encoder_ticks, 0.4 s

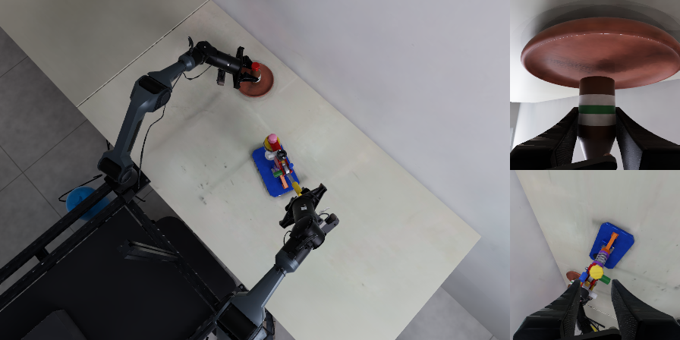R joints 7 86 -73 26 57 85, 352 -182 248, 40 41 -82, -91 5 -42, 36. L joints 14 149 -115 -68 53 -79, 601 279 63, 56 -63 -54, 74 67 -1, 40. Camera 105 -255 1337, 18 20 -96, 73 -68 0
2126,3024,1221,2345,2695,3010,36,2206,3743,742,1279,2650,1144,40

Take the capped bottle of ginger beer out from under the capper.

2126,3024,1221,2345,2695,3010,36,2210,3739,738,1266,2645,1150,0
